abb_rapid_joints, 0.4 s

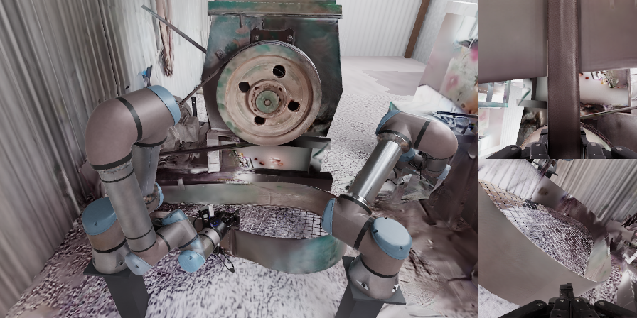R joints 52 -31 74 -71 -53 -11, 583 -536 444, -18 91 -39, 82 35 45, 0. L joints -31 -68 150 -123 -15 -142, 214 50 568, 93 -34 -17, 33 94 -6, 33. Camera -596 -49 1368, 83 8 -55, 9 -100 1
T_ROB_R: MoveAbsJ [51.8,-31.4,74.2,-71.1,-53.0,-10.8], vmax, fine, tool0;
T_ROB_R: g_MoveTo 0.0;
T_ROB_L: MoveAbsJ [-31.2,-68.4,149.6,-123.0,-15.0,-142.0], vmax, fine, tool0;
T_ROB_L: g_MoveTo 32.9;

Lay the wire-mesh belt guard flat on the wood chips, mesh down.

T_ROB_R: MoveAbsJ [52.1,-32.5,75.4,-71.5,-52.7,-10.6], vmax, fine, tool0;
T_ROB_L: MoveAbsJ [-38.2,-58.7,142.0,-93.6,-18.7,-171.8], vmax, fine, tool0;
T_ROB_L: g_MoveTo 0.0;
